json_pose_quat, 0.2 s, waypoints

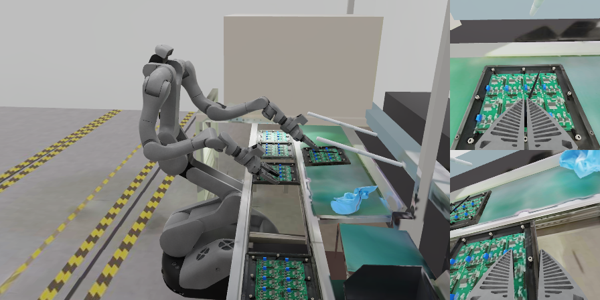R 299 -153 4, 79 15 -60, -1 -97 -26, 51. L 523 159 59, 78 -1 -63, -2 -100 -1, 1. Base. Camera 247 -1966 809, -10 93 -34, 99 11 0
{"right": {"position": [0.299, -0.153, 0.004], "rotation": [0.116, -0.892, 0.062, -0.433], "gripper": 0.051}, "left": {"position": [0.523, 0.159, 0.059], "rotation": [0.001, 0.902, -0.013, 0.433], "gripper": 0.001}, "base": [0.000, 0.000, 0.000]}

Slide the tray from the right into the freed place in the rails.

{"right": {"position": [0.299, -0.126, 0.005], "rotation": [0.117, -0.891, 0.062, -0.434], "gripper": 0.050}, "left": {"position": [0.527, 0.166, 0.052], "rotation": [-0.002, 0.902, -0.001, 0.432], "gripper": 0.000}}
